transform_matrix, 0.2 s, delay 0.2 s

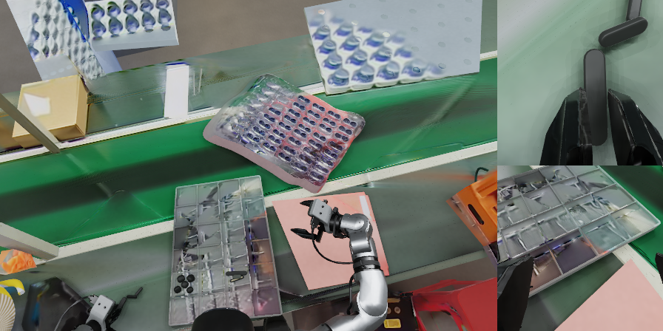R 346 -196 212, 37 78 -50, 90 -44 -1, 80. L 154 380 13, 52 -29 -80, -50 -87 0, 14. Camera 63 -43 1138, 45 -2 -90, -7 -100 -1
right matrix: 0.226 0.900 0.372 0.346 0.450 -0.435 0.780 -0.196 0.864 -0.009 -0.504 0.212; gripper: 0.080
left matrix: 0.694 -0.497 0.520 0.154 -0.400 -0.868 -0.294 0.380 0.598 -0.004 -0.802 0.013; gripper: 0.014

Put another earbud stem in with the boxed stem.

right matrix: 0.227 0.900 0.372 0.346 0.451 -0.436 0.779 -0.196 0.863 -0.009 -0.505 0.212
left matrix: 0.695 -0.500 0.517 0.154 -0.417 -0.866 -0.277 0.377 0.586 -0.023 -0.810 0.026; gripper: 0.000
